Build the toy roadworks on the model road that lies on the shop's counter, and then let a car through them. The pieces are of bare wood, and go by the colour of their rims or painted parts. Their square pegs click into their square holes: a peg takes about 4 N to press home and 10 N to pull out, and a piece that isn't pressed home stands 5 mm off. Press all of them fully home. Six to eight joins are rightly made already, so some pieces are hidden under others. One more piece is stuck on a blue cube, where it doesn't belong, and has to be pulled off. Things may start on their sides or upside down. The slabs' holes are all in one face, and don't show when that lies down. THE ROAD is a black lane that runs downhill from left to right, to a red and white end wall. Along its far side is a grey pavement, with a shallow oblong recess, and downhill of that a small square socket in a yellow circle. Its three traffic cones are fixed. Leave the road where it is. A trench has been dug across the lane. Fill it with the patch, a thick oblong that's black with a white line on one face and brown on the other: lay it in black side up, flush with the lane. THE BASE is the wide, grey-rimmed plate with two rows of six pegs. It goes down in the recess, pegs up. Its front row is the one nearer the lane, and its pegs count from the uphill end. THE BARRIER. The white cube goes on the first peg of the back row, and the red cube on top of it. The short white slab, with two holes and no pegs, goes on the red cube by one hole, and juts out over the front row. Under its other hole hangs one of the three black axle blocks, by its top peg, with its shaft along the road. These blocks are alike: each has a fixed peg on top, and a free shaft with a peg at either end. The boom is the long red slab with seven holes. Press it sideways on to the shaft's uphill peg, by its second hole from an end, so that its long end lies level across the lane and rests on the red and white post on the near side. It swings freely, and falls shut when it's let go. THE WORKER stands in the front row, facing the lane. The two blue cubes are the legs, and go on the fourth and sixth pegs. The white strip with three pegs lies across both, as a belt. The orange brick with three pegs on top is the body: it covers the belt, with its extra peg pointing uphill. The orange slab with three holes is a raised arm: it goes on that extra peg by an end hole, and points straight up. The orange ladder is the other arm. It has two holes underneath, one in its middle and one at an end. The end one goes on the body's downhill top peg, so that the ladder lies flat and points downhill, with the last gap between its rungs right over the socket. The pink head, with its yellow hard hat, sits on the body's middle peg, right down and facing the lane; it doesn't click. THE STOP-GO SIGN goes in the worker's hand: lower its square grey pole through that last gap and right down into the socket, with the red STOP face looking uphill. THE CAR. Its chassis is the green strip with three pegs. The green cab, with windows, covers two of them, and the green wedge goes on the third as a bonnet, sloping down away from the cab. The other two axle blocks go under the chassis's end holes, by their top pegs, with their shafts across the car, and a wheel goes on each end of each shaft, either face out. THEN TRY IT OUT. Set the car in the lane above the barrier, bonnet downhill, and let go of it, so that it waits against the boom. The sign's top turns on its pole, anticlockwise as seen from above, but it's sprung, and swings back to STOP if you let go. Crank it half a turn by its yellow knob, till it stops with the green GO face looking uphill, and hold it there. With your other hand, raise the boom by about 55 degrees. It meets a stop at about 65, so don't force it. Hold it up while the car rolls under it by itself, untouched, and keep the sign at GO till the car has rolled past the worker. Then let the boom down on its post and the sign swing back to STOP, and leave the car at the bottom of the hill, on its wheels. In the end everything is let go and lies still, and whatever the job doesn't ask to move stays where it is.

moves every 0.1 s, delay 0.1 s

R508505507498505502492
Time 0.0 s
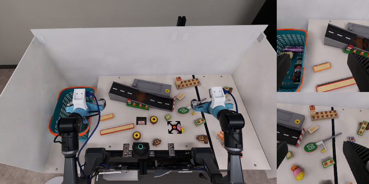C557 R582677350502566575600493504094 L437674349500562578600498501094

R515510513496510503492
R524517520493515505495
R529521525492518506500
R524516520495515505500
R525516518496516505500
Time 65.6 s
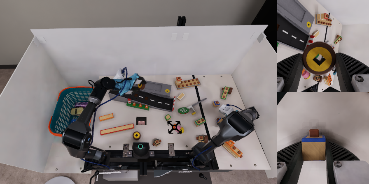C557 R633753351482596520574500567031 L502684379570558541557420516051

R501504502
R500504502
R500504502
R501504502
R501504502
R500504502
R500504502501501501519
R501504502501501501519
R500504502501501500516
R498504500
R497505499
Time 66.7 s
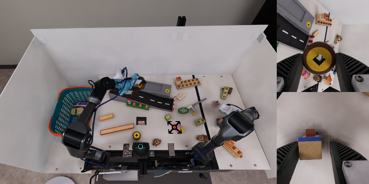C557 R634753352484596522574498567048 L502684379570558541557420516051

R497505499
R497505499
R497505499
R497505499
R497505499
R497505499
R497505499
R497505499
R497505499
R497505499
R498495498500501501513
R499486497500501502513
R498471496498500501508
R499456497497500499500
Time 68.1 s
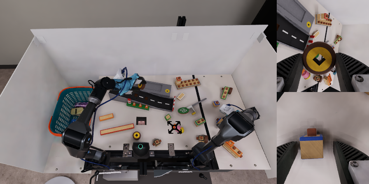C557 R633752351482596521574499567060 L502684379570558541557420516051

R496457498491500494500
R490466499485499491500
R487480501482499488500
R490488501481499486500
R495494503483500483500
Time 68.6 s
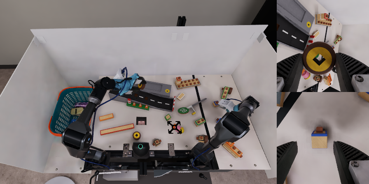C557 R631741350491600504573504568061 L502684379570558541557420516051

R498496506485500481500
R501499507489500484500
R502501507493501489500
R502504506495501492500
R502505506496501493500
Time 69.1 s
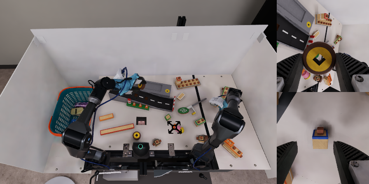C557 R629741352511598486572502569061 L502684379570558541557420516051

R501505507496501493500
R501505508497500494500
R501503507499500496500
R501500506
R501498505
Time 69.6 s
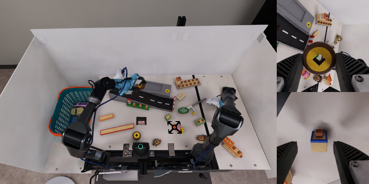C557 R629744352517596480572502569061 L502684379570558541557420516051

R501498505
R502498505
R502498505
R501498504
R501499504
R501499503
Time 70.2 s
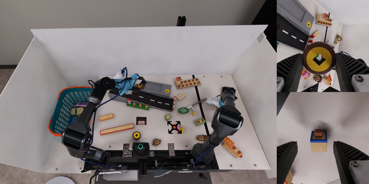C557 R629744352518596480573501569061 L502684379570558541557420516051

R501499502
hold
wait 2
R502506499
R504511498
R505515497
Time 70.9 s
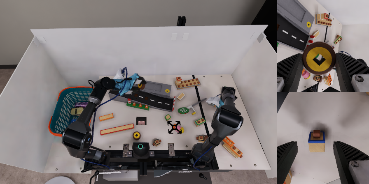C557 R630744354519596481572499569061 L502684379570558541557420516051

R502513495
R501513494
R501512494
R501513493
R501513493
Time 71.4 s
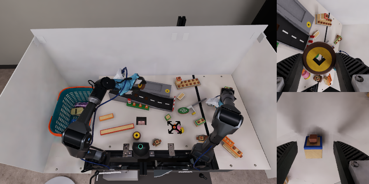C557 R631748354519597482571499570061 L502684379570558541557420516051

R501513493
R501511493
R500508494
R500506494
R500505494
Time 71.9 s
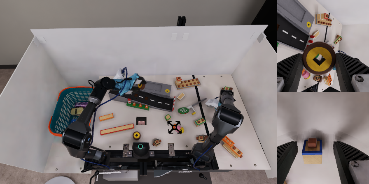C557 R631751354519597482571499570061 L502684379570558541557420516051

R499504493
R499504493
R499503495
R500502497
hold
